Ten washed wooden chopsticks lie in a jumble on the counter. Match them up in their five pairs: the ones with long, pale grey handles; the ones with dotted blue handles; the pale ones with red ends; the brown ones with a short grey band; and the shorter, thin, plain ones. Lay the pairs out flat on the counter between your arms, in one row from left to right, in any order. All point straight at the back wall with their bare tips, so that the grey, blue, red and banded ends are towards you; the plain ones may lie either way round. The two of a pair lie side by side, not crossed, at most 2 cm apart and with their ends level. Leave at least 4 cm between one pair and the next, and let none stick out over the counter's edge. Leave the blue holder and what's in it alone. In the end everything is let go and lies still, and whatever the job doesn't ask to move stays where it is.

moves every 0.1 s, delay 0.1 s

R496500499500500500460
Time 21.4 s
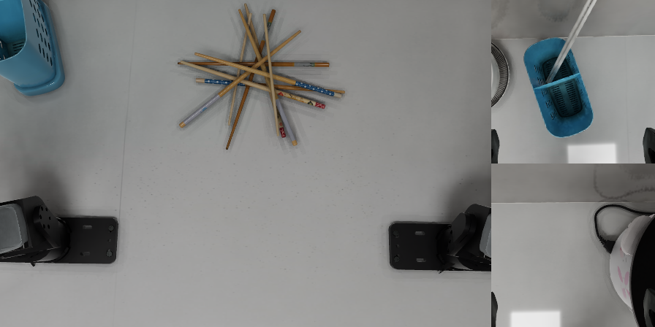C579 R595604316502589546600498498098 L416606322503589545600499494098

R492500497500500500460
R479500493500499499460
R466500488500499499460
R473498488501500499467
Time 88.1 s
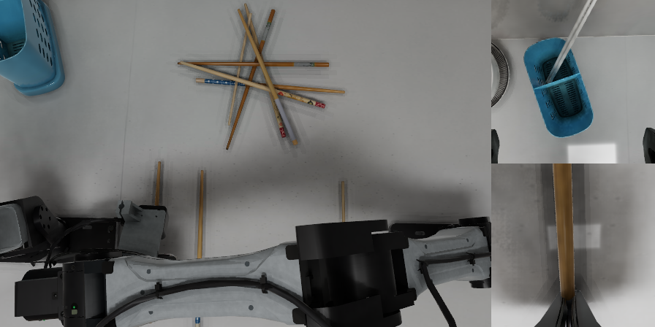C579 R465676237501600501600499496006 L416606322503589545600499494098

R498500493
R498500497
hold
hold
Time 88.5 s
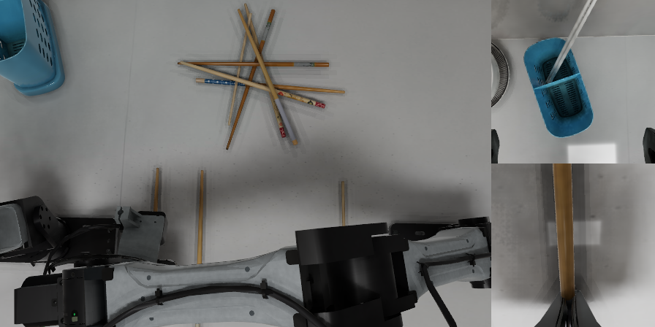C579 R465676235501600499600499497006 L416606322503589545600499494098

hold
R499500500500500501514
R499500500500500501511
R499500500500500500507
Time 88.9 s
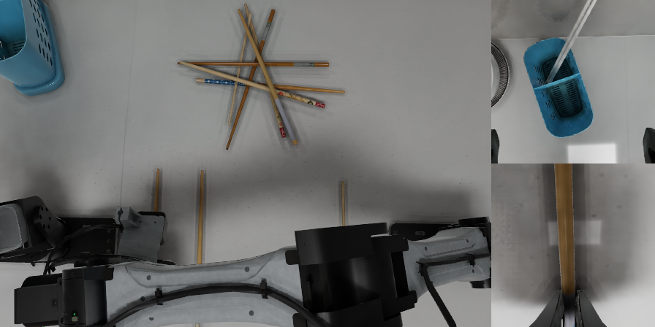C579 R465676235501600499600499497014 L416606322503589545600499494098

hold
hold
hold
R499496500500500501500
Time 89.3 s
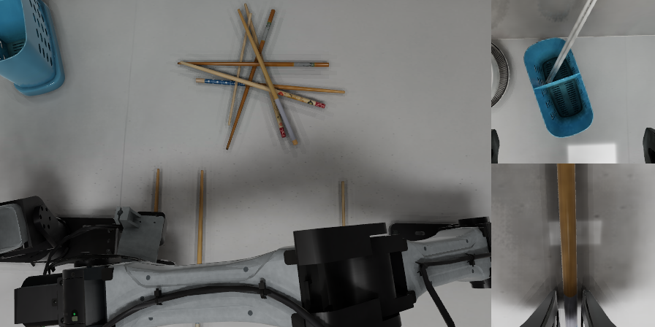C579 R465677235501600499600499497018 L416606322503589545600499494098

R498493500
R498485500
R498477500
R501469502
R505465503
R514464513500497498500
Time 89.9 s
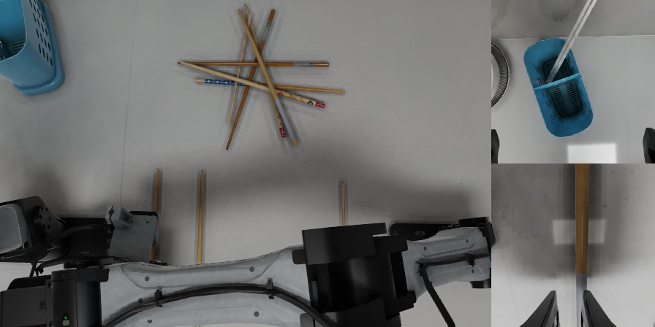C579 R463670235498600499600502497018 L416606322503589545600499494098

R521464522500495498500
R528469532500493499500
R531469540500493501500
R529472542500493502500
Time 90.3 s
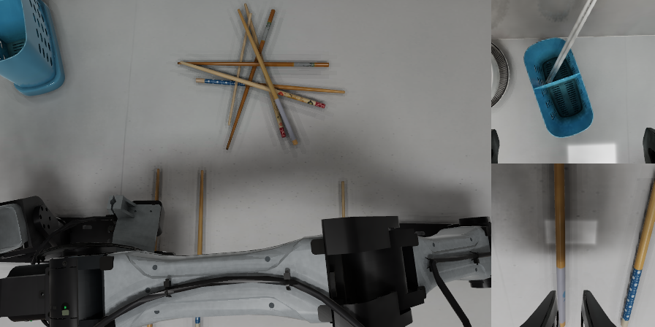C579 R468665240502600499600498501018 L416606322503589545600499494098

R524479540500492504500
R522485538501492504500
R524489538501491504500
R515488528501493505500
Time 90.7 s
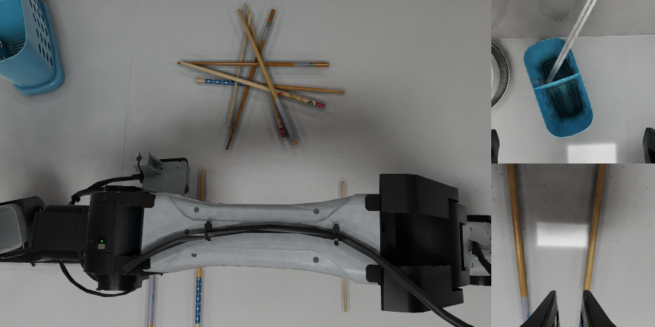C579 R478661252504600498600496506018 L416606322503589545600499494098

R515487529501493506500
R516488532501492506500
R522489537501492505500
R516488531501494505500
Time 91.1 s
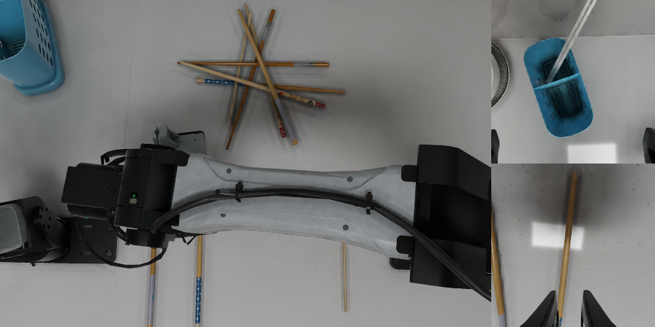C579 R485661261504600498599496511018 L416606322503589545600499494098

R516489530502494505500
R518490531502492504500
R524491535502492504500
R518489530502494504500
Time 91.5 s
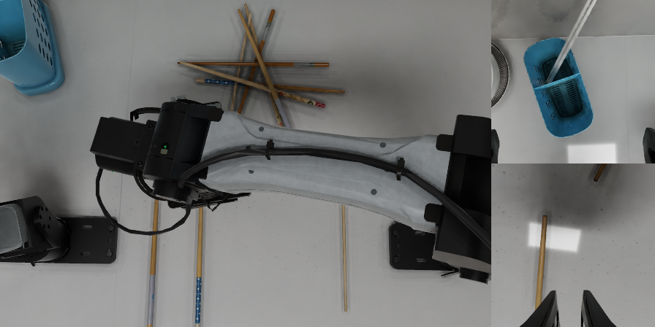C579 R491661270503600497599497516018 L416606322503589545600499494098

R519489531502494504500
R519490532502492504500
R525491536502491503500
R520491529502493504500
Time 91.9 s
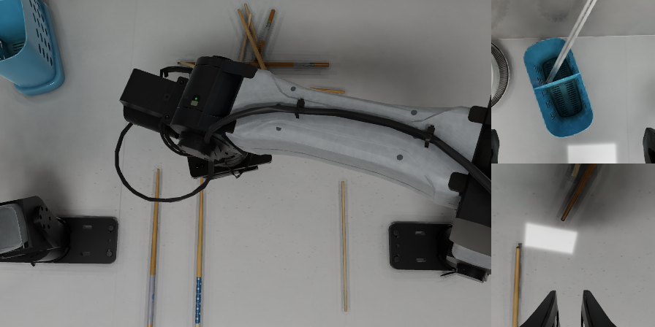C579 R497660280503600497598498520018 L416606322503589545600499494098

R520490530503493504500
R520491530503492504500
R523491534503491504500
R519491529503493503500
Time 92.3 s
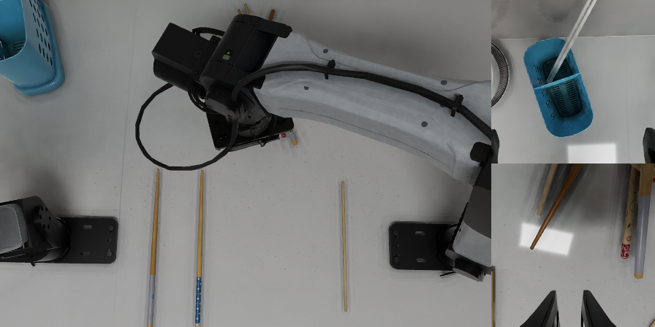C579 R504660289502600497597499524018 L416606322503589545600499494098

R518491525503493503500
R515491521503492503500
R515491520503493503500
R515491520503494503500
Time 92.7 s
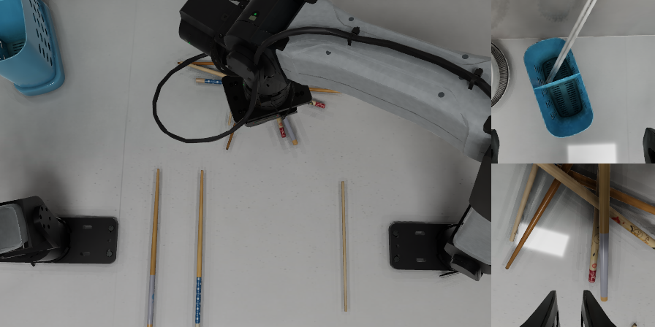C579 R509660297502600496596499529018 L416606322503589545600499494098

R512491515503495503500
R509494511503495503500
R507496509503495503500
R507496509503496503500
